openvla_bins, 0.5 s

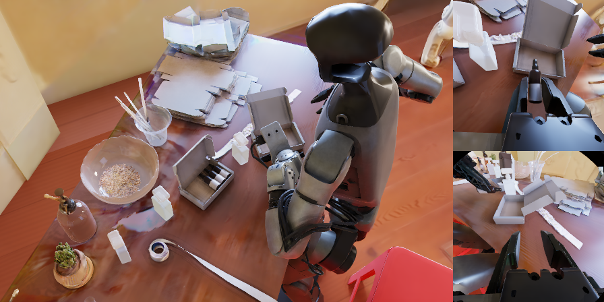R 259 -128 1266, -89 43 16, -28 -77 57, 33. L 134 1 1164, -6 -20 98, 91 -42 -3, 19. Camera 1005, 0 -59 -81

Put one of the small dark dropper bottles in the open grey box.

128 128 128 128 128 128 103 149 100 152 128 131 130 40
